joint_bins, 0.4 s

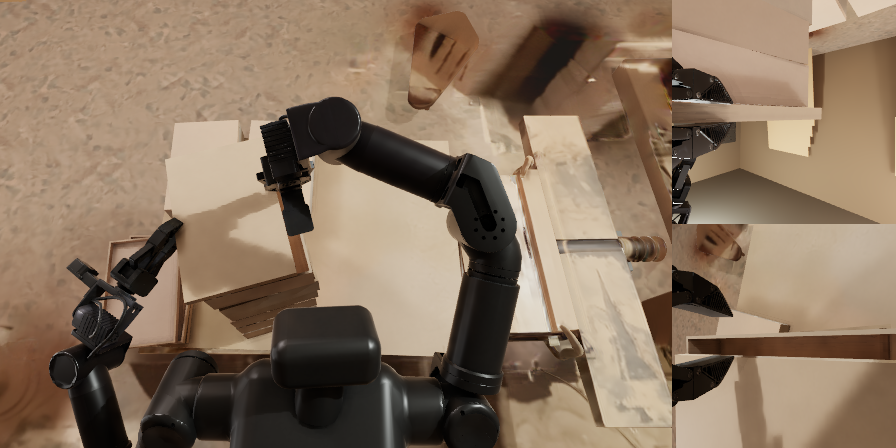R joints 57 -170 -87 -78 -7 -38 84, 446 90 555, 33 10 -94, -28 96 1, 46. L joints 34 25 54 -129 162 45 30, 357 333 504, 86 -51 0, 0 1 100, 21. Camera 1 -33 1341, 40 2 -91, 2 -100 -1

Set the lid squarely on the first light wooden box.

128 128 128 128 128 128 128 115 128 127 128 128 128 128 127 92
